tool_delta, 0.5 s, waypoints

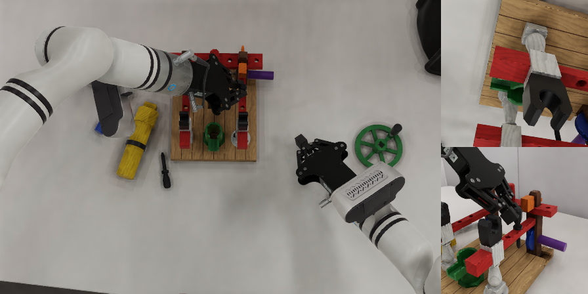R 132 966 285, -50 44 75, 83 0 56, 0. L 26 910 355, 62 77 16, -24 0 97, 11. Camera 1018, 0 96 28, 100 0 0

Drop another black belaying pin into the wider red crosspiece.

R500500500500500500500 L500500500500500500515
